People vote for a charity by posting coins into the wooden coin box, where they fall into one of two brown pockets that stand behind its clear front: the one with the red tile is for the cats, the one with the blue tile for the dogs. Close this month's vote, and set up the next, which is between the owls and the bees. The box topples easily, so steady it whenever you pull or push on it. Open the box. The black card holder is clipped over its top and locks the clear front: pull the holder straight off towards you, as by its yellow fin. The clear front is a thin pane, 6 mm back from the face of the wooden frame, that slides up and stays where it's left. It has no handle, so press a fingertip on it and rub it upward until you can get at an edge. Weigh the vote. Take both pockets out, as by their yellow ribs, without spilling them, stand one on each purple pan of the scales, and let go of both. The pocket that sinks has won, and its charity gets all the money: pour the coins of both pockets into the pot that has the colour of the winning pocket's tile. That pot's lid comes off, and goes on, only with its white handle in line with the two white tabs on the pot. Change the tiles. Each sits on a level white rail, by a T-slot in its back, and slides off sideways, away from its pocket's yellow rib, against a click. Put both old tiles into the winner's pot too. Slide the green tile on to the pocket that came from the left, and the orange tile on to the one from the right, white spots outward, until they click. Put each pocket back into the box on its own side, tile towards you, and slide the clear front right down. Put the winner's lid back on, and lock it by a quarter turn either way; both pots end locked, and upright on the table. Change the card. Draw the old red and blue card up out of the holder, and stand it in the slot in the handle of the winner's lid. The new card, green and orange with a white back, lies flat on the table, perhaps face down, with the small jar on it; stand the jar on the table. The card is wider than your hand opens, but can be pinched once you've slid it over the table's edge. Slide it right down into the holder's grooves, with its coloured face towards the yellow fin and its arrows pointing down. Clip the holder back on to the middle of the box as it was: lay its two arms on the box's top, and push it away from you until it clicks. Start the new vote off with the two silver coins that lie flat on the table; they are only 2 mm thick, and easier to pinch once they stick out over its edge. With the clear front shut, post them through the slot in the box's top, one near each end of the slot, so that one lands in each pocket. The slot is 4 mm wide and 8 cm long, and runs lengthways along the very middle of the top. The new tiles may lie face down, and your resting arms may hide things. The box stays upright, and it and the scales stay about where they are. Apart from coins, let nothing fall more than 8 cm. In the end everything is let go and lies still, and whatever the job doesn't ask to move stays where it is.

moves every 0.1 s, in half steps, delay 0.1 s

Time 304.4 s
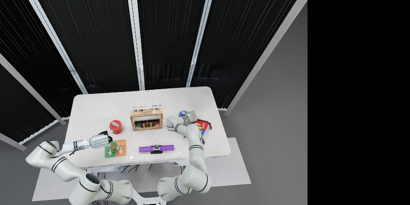C557 R554801421458559569590514542034e549720342 L417767362506585553599500487019e375688311

R500504498
R502500500500500500469
R500500500500500500469
R500502500500500500492
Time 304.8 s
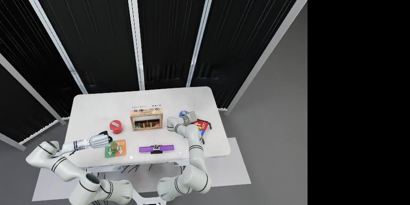C557 R554802421458559569589514542014e549721342 L417767362506585553599500487019e375688311

R502500500500500500492
R502500500500500500492
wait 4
R502476500
R502450498
R497422492504516502492
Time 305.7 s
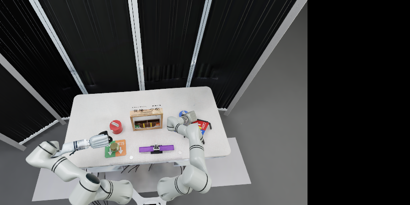C557 R553797421457559568589514543014e550718343 L417767362506585553599500487019e375688311

R489408485504530504492
R472416474504534504492
R467428463504534504492
R462466449500530502492
